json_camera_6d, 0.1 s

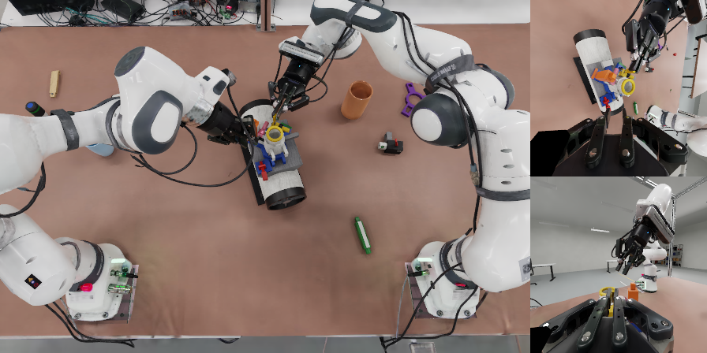R 32 -173 869, -44 85 -29, -90 -41 15, 7. L -41 -89 805, 54 29 79, 84 -20 -50, 25. Camera 1038, 0 -35 -94
{"right": {"position": [0.032, -0.173, 0.869], "rotation": [-0.011, -0.329, -0.944, -0.897, -0.415, 0.155], "gripper": 0.007}, "left": {"position": [-0.041, -0.089, 0.805], "rotation": [-0.016, -0.935, 0.355, 0.844, -0.203, -0.497], "gripper": 0.025}}

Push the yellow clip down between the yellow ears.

{"right": {"position": [0.031, -0.172, 0.871], "rotation": [-0.010, -0.336, -0.942, -0.900, -0.407, 0.155], "gripper": 0.000}, "left": {"position": [-0.041, -0.089, 0.805], "rotation": [-0.016, -0.934, 0.356, 0.844, -0.203, -0.496], "gripper": 0.025}}
